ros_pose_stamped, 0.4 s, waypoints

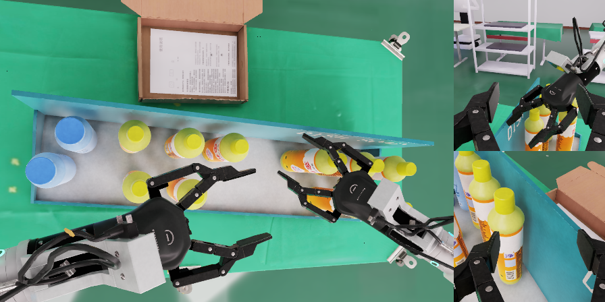R 470 -111 264, 57 72 -39, 80 -60 6, 74. L 411 23 449, 22 -98 0, -98 -22 0, 75. Camera 464 180 889, 2 -26 -96, -3 -96 26
right_pose: {position: {x: 0.4701, y: -0.1107, z: 0.2641}, orientation: {x: -0.739, y: -0.389, z: -0.503, w: 0.224}}
right_gripper: {position: 0.0741}
left_pose: {position: {x: 0.4109, y: 0.0230, z: 0.4486}, orientation: {x: 0.552, y: -0.443, z: 0.551, w: 0.443}}
left_gripper: {position: 0.0751}

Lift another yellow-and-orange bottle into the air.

right_pose: {position: {x: 0.4256, y: -0.0585, z: 0.2065}, orientation: {x: -0.747, y: -0.213, z: -0.605, w: 0.176}}
right_gripper: {position: 0.0745}
left_pose: {position: {x: 0.4109, y: 0.0230, z: 0.4486}, orientation: {x: 0.552, y: -0.443, z: 0.551, w: 0.442}}
left_gripper: {position: 0.0763}
